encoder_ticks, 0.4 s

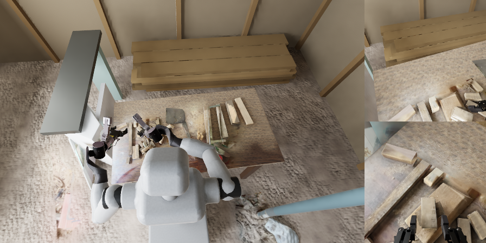R joints 49 -4 -74 -66 66 39 -30, 493 208 80, 52 47 -71, 67 -74 0, 37. L joints 10 29 -18 -115 -15 53 -29, 466 327 168, 79 -23 -57, -28 -96 0, 71. Camera -127 -40 1279, 49 -3 -87, -8 -100 -1
2610,2001,1211,1295,2800,2491,1707,37,2159,2373,1844,737,1876,2653,1718,71

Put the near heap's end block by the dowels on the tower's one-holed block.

2607,2003,1213,1292,2800,2488,1700,39,2159,2373,1844,737,1876,2653,1718,71
